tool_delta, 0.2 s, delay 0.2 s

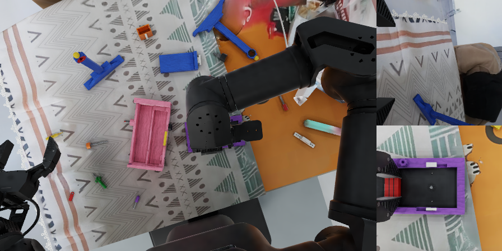R 63 788 -37, 1 100 1, 13 1 -99, 32. L -421 685 -32, -7 60 80, 100 2 8, 108. Camera 808, 1 100 -1, 100 -1 0

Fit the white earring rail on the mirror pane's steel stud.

R500501501500500500515
